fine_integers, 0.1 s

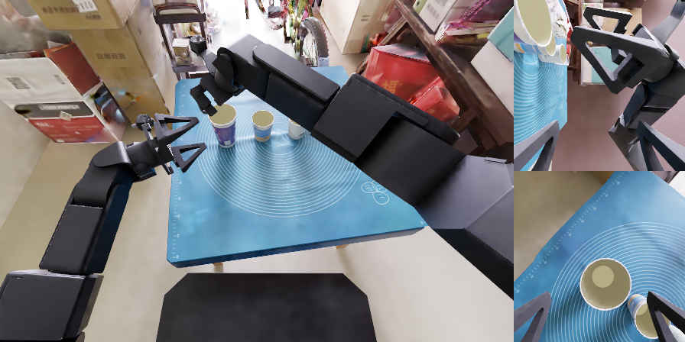R 661 123 190, 33 38 -86, 76 -65 0, 99. L 531 154 205, 49 -87 -1, 1 -1 100, 81. Base. Camera 219 25 588, 50 0 -86, 0 -100 0
66050,12282,18960,-25764,-11933,-6979,9904,53077,15440,20472,15457,4076,4001,8065,0,0,0

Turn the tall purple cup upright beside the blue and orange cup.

65768,12419,19372,-25750,-11977,-6946,9962,53096,15467,20477,15451,4093,4000,8238,0,0,2
